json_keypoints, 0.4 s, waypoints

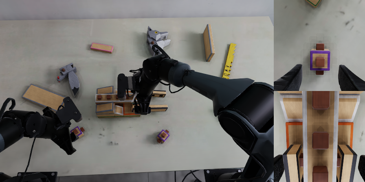R 293 -24 60, 0 21 -98, 100 2 1, 97. L 173 200 66, 16 -21 -97, -82 -58 -1, 50. Camera 4 0 717, 44 -3 -90, -2 -100 2
{"right": {"points": [292.8, -49.0, 177.2, 234.8, -24.6, 59.5, 351.6, -22.5, 60.3]}, "left": {"points": [154.3, 224.6, 181.7, 144.3, 179.5, 65.5, 201.7, 220.1, 66.1]}}

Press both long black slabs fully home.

{"right": {"points": [292.1, -46.6, 168.4, 232.1, -21.0, 51.4, 351.0, -18.1, 51.5]}, "left": {"points": [154.9, 225.2, 181.5, 144.7, 179.7, 65.3, 202.8, 220.8, 65.9]}}
